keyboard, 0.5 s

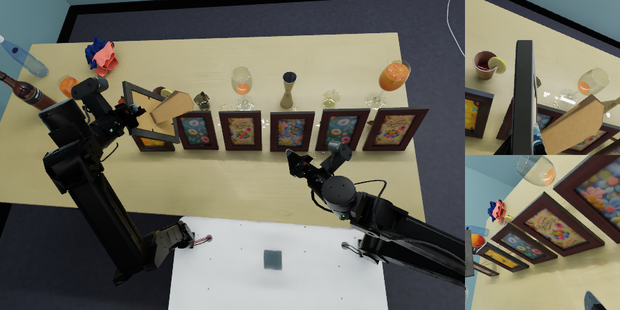R 81 675 224, -50 35 79, 52 85 -6, 76. L -325 541 326, 13 60 79, 94 -33 10, 13. Camera 943, -12 93 33, 99 13 0

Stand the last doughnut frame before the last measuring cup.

R> d49 f21 s14 i6 q8 l7 x1 L> a70 r4 w12 k5 q17 x13
